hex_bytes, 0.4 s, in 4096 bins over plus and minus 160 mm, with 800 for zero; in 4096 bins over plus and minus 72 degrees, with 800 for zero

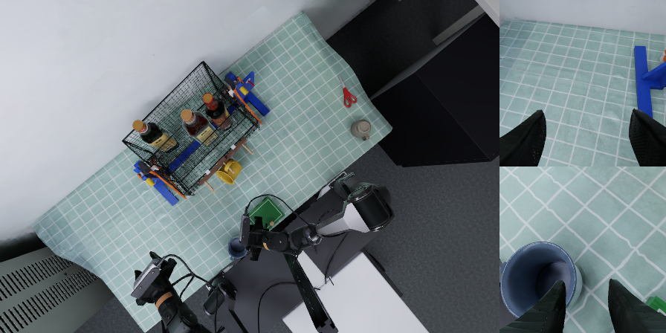R -23 989 -208, -59 81 -8, 11 17 98, 31. L -300 811 -253, -62 64 46, 63 5 78, 58. Camera 1085, 0 100 4, 100 0 0

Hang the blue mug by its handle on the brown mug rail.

7F57FB8068008007FDB287FE7FC80380A7FD809669
